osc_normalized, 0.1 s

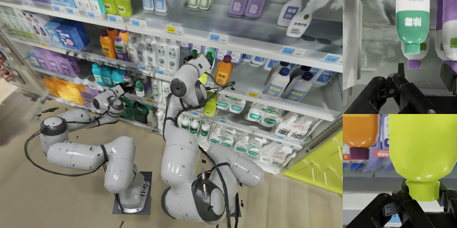R 477 -121 566, 90 -35 -25, 36 93 -2, 42. L 673 343 178, 84 -43 -34, 45 89 -1, 58. Camera -315 10 1140, 60 2 -80, 2 -100 -1

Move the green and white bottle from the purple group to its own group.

[0.001, 0.020, -0.057, 0.000, 0.000, 0.000, 0.95, 0.000, 0.000, 0.000, 0.000, 0.000, 0.000, -0.30]
